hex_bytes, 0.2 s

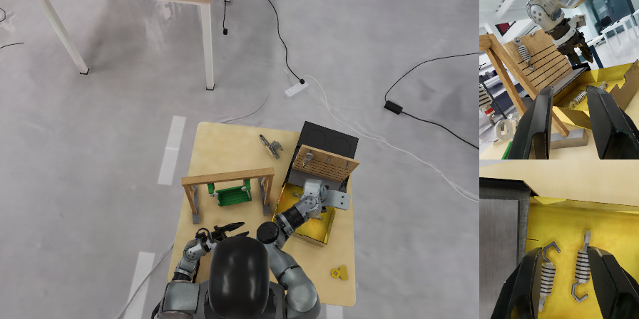R 302 972 282, 44 90 1, -27 14 -95, 34. L 33 938 193, 91 -24 33, 41 49 -77, 26. Camera 1073, 2 91 42, 100 -2 0

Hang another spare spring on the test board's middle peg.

70887A87673B71881F952800800800800800800AD4
